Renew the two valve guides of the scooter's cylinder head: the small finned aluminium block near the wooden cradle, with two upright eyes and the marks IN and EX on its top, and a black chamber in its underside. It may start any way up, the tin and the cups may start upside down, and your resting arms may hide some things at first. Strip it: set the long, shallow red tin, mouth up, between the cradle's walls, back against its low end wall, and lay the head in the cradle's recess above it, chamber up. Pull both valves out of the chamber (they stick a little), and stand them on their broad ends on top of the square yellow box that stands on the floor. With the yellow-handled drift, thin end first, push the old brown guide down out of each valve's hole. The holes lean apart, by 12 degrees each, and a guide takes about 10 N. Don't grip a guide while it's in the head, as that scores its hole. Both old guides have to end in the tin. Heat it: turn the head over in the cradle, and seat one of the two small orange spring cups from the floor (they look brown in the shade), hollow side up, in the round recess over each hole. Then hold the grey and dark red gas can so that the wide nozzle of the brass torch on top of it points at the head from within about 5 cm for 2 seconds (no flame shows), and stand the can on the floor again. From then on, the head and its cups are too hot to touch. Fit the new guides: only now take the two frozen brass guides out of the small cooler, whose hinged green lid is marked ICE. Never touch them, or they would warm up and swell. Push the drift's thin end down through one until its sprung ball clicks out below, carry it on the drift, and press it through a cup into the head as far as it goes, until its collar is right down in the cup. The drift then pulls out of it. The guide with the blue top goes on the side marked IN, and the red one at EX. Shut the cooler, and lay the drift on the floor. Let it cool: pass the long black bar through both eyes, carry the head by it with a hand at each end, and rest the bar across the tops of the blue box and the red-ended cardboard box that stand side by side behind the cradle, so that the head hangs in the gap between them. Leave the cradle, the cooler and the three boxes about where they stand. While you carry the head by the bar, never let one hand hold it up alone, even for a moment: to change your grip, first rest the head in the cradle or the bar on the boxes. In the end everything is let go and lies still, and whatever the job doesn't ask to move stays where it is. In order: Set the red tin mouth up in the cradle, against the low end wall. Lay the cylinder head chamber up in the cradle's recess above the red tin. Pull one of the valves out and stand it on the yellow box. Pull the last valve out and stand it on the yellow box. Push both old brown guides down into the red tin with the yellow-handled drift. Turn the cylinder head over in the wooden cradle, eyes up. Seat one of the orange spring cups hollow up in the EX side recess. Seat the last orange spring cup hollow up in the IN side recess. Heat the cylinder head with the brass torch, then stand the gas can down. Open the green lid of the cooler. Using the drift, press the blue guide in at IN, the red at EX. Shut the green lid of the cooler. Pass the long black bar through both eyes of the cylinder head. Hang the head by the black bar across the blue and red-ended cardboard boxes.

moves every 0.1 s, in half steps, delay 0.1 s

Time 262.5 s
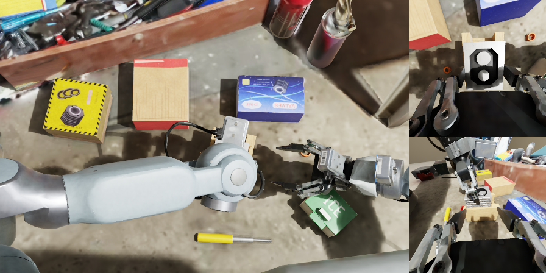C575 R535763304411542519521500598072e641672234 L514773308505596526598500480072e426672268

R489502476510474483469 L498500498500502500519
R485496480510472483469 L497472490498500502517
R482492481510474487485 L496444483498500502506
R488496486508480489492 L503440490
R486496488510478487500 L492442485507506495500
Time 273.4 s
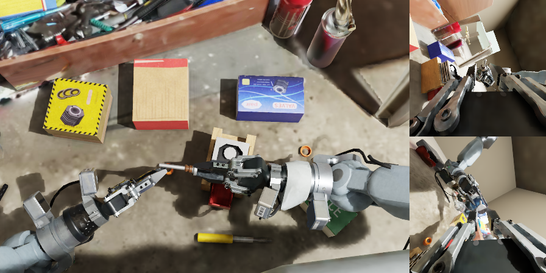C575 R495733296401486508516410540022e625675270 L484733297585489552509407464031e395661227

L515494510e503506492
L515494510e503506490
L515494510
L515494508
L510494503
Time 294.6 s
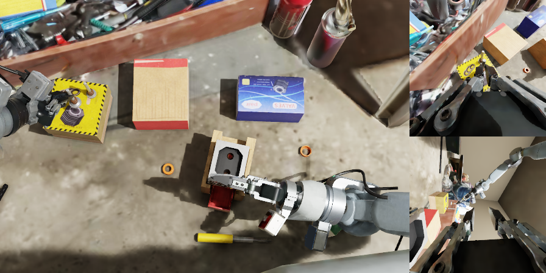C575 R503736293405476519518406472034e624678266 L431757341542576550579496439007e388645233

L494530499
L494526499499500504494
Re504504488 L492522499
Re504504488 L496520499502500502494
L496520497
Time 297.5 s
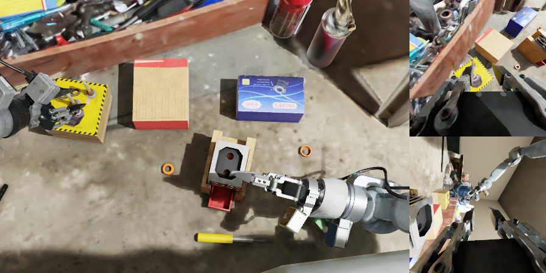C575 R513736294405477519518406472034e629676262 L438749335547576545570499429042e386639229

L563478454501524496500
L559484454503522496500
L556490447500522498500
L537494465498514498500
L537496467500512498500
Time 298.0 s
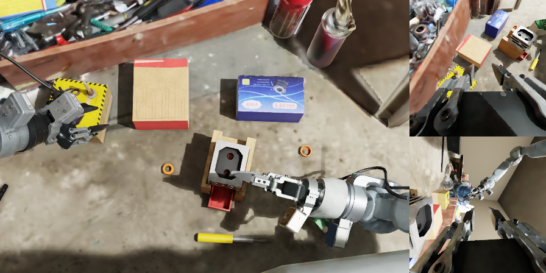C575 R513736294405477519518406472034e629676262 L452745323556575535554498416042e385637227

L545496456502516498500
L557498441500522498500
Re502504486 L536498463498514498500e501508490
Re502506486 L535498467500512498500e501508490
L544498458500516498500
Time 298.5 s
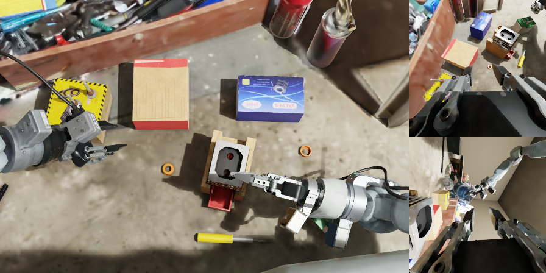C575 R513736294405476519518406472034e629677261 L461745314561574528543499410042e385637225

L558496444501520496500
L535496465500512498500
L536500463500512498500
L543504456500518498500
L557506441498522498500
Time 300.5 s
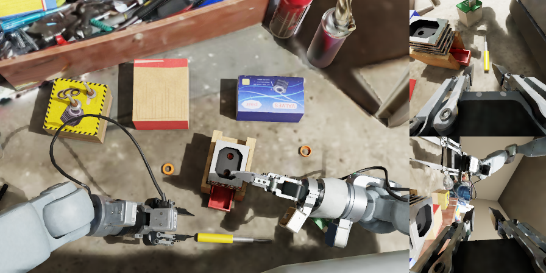C575 R513736294405476519518406472034e630678259 L495776274571571499499500400042e395659231

L508530485500504500500
Re500504488 L506526487
Re500504488 L505520491
L503518490
L503514492500502500500
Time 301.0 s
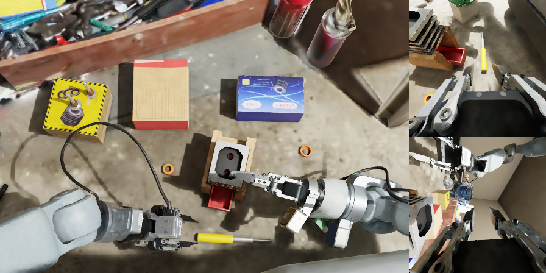C575 R514736294405477519518406472034e630678257 L497782271571571497496500400042e398663232

L503514492
L505514495
L505514493498502500500
L503508496
hold
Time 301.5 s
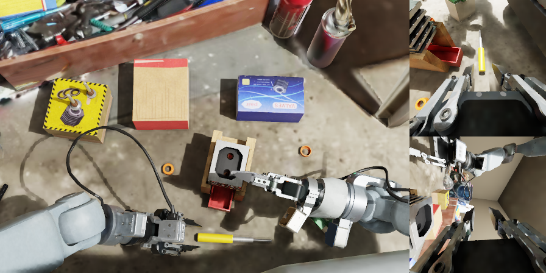C575 R513736294405476519518406472034e630678257 L499786269571570496495500400042e399665233

hold
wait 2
L512512502500498500500
L522524501502496500500
L523526497
L515524494
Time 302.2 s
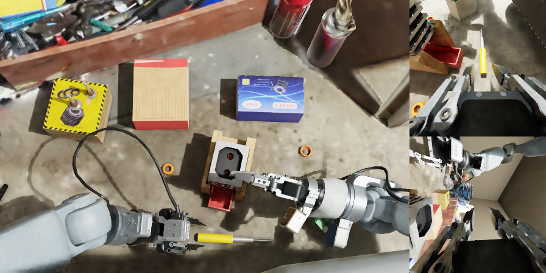C575 R513736294405476519518406472034e630678257 L502788270571570497496500400042e401668233

L512522500
L512518498
L507514495
L506512497
L508512499
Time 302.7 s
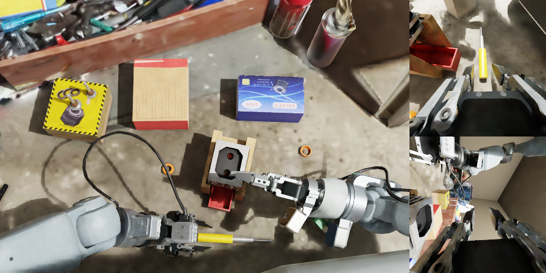C575 R513736294405476519518406472034e630678257 L505792269571570497496500400042e404671234

L510514497
L508514497
L505510497500498502460
L500504498500498500460
L501500496500500500470
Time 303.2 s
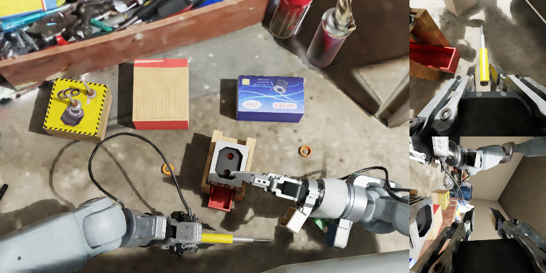C575 R513736294405476519518406472034e630678257 L507794269571571498497500400019e406673235

L498500498500500500482
L498500498500500500482
L500500498500500500482
hold
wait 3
R504486501486508500526 L500470500
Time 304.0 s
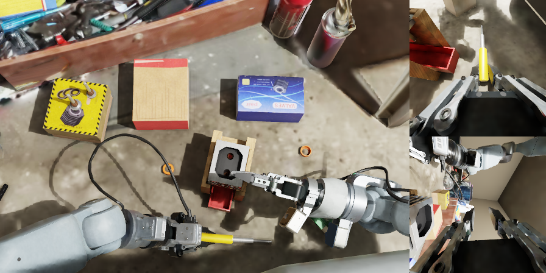C575 R513736294405476519518406472034e630677257 L507794269571571498497500400019e405672234

R510472503472518500526 L500440500
R513464496469518502529 L497422510504504501490
R509466493471516502515 L496418516508506501490
R505472497478512501508 L496434516510506501490
R506478497480510501500 L494436513512510504490
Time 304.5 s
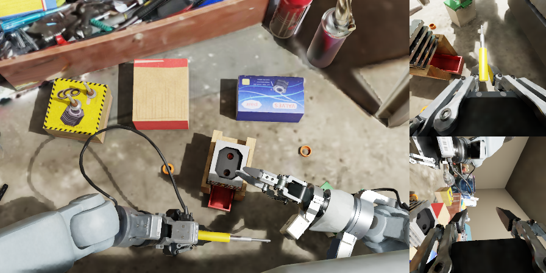C575 R515731295408483536515401491069e638672251 L504781270569572498494503400019e399664232

R508482501479510503500 L488430514511512506490
R508484499479510503500 L483422518514512504490
R505488497486506502500 L492444515512508502490e482470485
R506490499484506502500 L490446513510508503490
R508494501479508503500 L486436510511510506490
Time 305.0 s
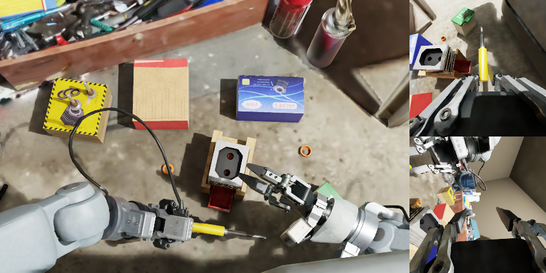C575 R517728295412489545516402506069e642668248 L501766272566575500486512402019e392655230

R508492499477508505500 L483424518515512506490
R504494499484504502500 L492442515510508503490
R506496499486504502500 L492444513510508503490
R508498501481506503500 L484436514513510506490
R508500499477506505500 L483424520515512506490
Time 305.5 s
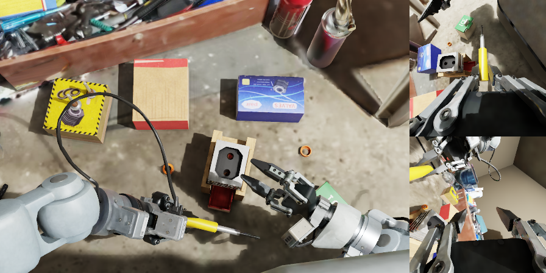C575 R518727296415495552519404522069e644665246 L496752274562579501477520405019e388646227

R506498501483504504500 L490444515510510503490
R506498501481506503500 L490446517514512504490
R510498501477508505500 L485438518519516507490
R508496497477506505500 L487430520521516507490
R510498499471508506500 L491440521525520510490
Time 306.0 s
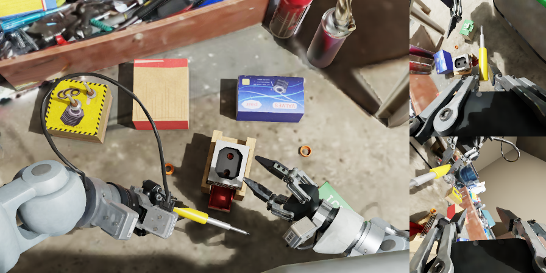C575 R520727296418503557525412540069e647662245 L492736278557582506464531412019e385637224

R512498502464510509500 L493448523529524512490
R510496499464510511500 L499464522529524512490
R510496499464510511500 L503480523528524514490
R510496499464510511500e512482486 L506492517528526514490
R510496499466510511500e512482486 L510494518529526512490
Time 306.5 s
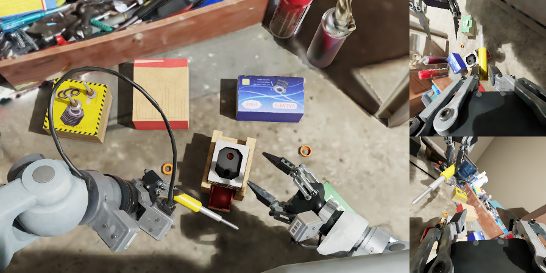C575 R522728296422514561536430562069e649658244 L490729284549586515444545430019e384633223

R510498499466512513500 L508496515527524512490e504516503
R510500499464512513500 L508496517527524512490e504518501
R510506499464512511500 L508498513526524514490
R510510501466510511500 L508498515526524514490
R510524501466512513500 L510500512527526512490
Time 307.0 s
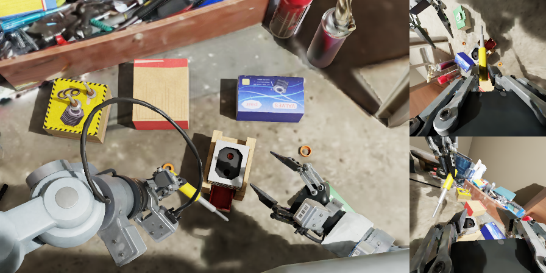C575 R525729296427526563550458576069e652655242 L491728289543586527425551458019e385636224

R512534502466514511500 L506502513527526512490
R510548499466514511500 L507502511526524514490
R510556501468514514500 L508500513526524514490
R512566502468516512500 L511500510527526512490
R514570502466516511500 L506500513527526512490
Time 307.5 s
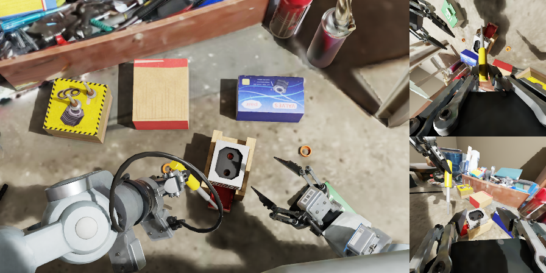C575 R527740296431537562563489577069e651656241 L492728294540582540413547490019e385638225

R506540501481508505500 L505504511524524514490
R505514505 L504502513526522514490
L508504513526524514490
L509506511526524514490
L512506512526524514490
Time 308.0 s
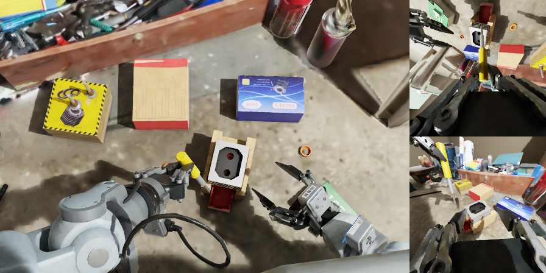C575 R528747296433542561567500574069e649659241 L494727299540575552408535521019e386640226

L517506510524524514490
L525506510524524514490
L531506508526524514490
L540506506526524514490
L544506506526524514490
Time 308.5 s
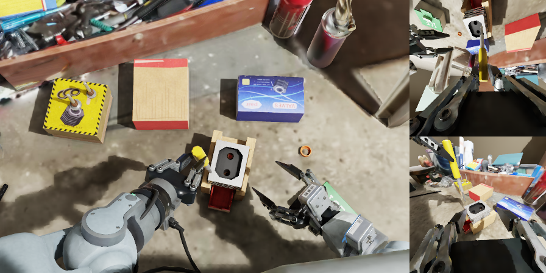C575 R528747296433542561567500574069e649659241 L501727302544566561413514547019e388645229

L544506506524522514490e520542515
L538508505520518513490e518536513
L528506504517512508490
L518512504511508506490
L510520503505506505490
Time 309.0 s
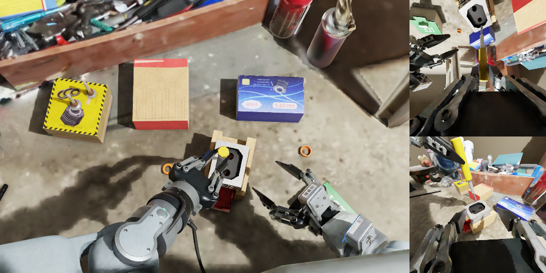C575 R528747297433542561567500574069e649659241 L511728303549558565422495563019e392653233

L505518507504504503490
L505516507504504503490
L505514507504502503490
L507514507504502503490
L505516507506502503490
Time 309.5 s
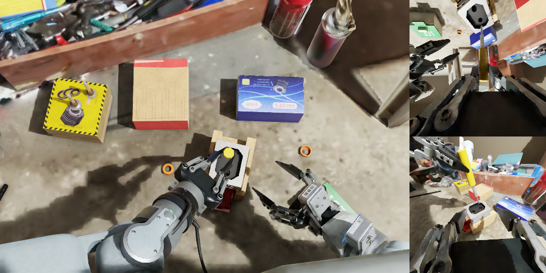C575 R529747297433542561567500574069e649659241 L513731304550557565424492565019e393655235

L501512504
L498508502
hold
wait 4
L502504500493502505490
L504508499489502509490
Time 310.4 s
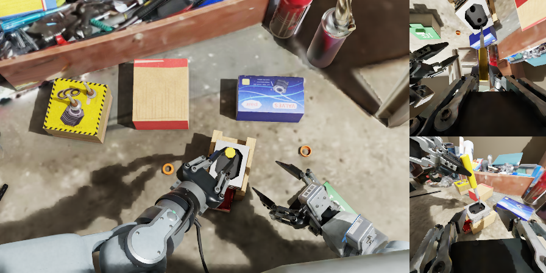C575 R529747297433542561567500574069e649659241 L513733305549558565425490565019e395657236

L507500505495500505490
L505500505
L502508502
L500512502
L500518502
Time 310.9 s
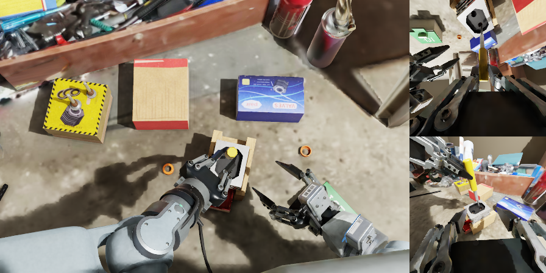C575 R529747297433542561567500574069e649659241 L514735305547561564425489566019e396658238

L502524502
L502524502
L502520502
L500514500
L498510500
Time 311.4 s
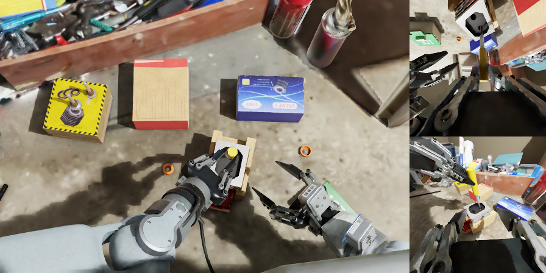C575 R529747297433542561567500574069e649659241 L514739306547561564425489566019e397660238

L498510498
L498508500
L498508500
L498508500
L500516502
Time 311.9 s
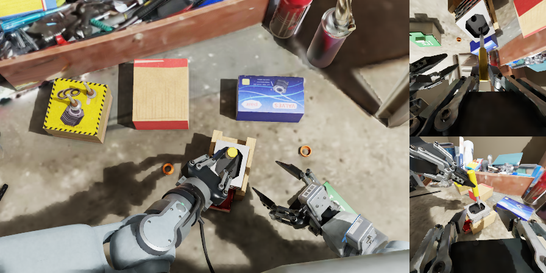C575 R529747297433542561567500574069e649659241 L514740306547561563425489566019e398661239

L500522502
L499538506
L499552508
L497548508
L495538505
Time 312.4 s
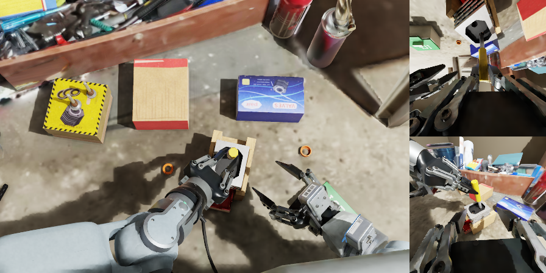C575 R529747297433542561567500574069e649659241 L515748308548561563426490566019e400663240

L497530506
L497528504
L498528502
L495528503
L497484494
